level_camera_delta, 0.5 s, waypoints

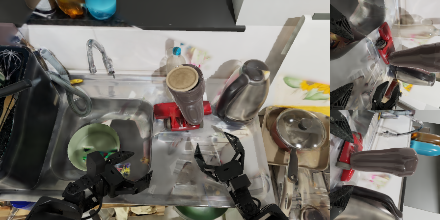R 148 719 314, -36 -3 93, 92 -18 35, 95. L -59 751 230, 71 41 57, 68 -24 -69, 95. Camera 820, 0 87 49, 100 0 0

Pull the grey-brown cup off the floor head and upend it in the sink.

R487505502505502501500 L510509507501502499500
